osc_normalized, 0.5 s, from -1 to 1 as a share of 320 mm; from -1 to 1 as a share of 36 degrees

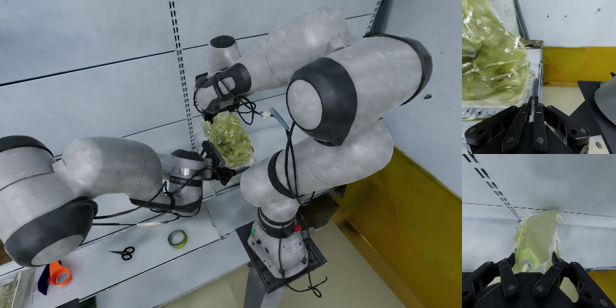R 408 -373 247, 25 -6 -97, 4 -100 7, 81. L 259 -354 91, 5 -81 -58, -100 -6 0, 10. Camera -307 -83 874, 62 -29 -73, -42 -91 0

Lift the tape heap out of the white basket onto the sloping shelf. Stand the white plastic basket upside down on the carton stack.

[-0.018, -0.133, 0.214, -0.005, 0.007, -0.044, 0.09, -0.002, -0.001, 0.001, 0.000, 0.000, 0.000, 1.00]
